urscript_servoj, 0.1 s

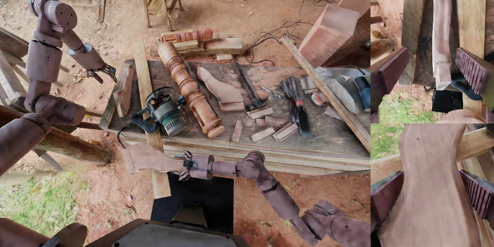R joints -84 99 63 -99 41 65 -50, 224 90 43, 4 80 -59, 100 -5 0, 64. L joints -151 -79 98 -65 -22 119 -31, 550 440 188, 6 2 -100, 18 -98 0, 61. Camera 143 -14 740, 38 11 -92, 13 -99 -7
servoj([-1.4644, 1.7328, 1.0933, -1.7241, 0.7083, 1.1301, -0.8734]) # right
rq_move(55) # right
servoj([-2.6325, -1.3781, 1.7021, -1.1338, -0.3880, 2.0724, -0.5388]) # left
rq_move(65) # left

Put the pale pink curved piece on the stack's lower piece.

servoj([-1.4656, 1.7312, 1.0960, -1.7452, 0.7133, 1.1334, -0.8663]) # right
rq_move(184) # right
servoj([-2.6578, -1.3664, 1.6926, -1.1399, -0.3962, 2.1085, -0.5440]) # left
rq_move(61) # left
